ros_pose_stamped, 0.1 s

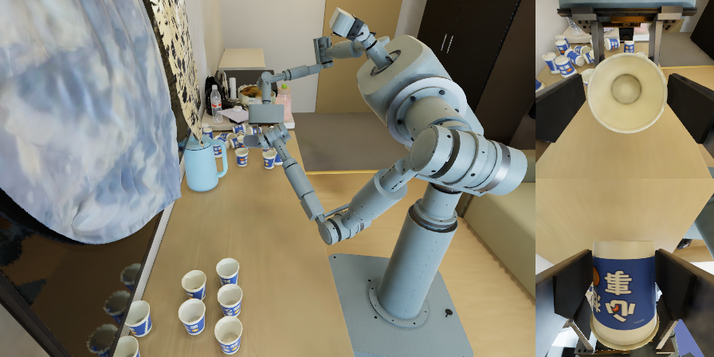R 439 -280 206, -8 64 -76, -99 -12 0, 59. L 436 -244 241, 12 -88 -45, -99 -13 0, 83. Camera 265 859 813, 12 -82 -57, -99 -14 0
right_pose: {position: {x: 0.4392, y: -0.2804, z: 0.2061}, orientation: {x: -0.703, y: 0.622, z: 0.260, w: 0.227}}
right_gripper: {position: 0.0592}
left_pose: {position: {x: 0.4356, y: -0.2437, z: 0.2407}, orientation: {x: 0.641, y: -0.562, z: 0.393, w: 0.345}}
left_gripper: {position: 0.0832}

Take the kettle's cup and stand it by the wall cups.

right_gripper: {position: 0.0570}
left_gripper: {position: 0.0657}
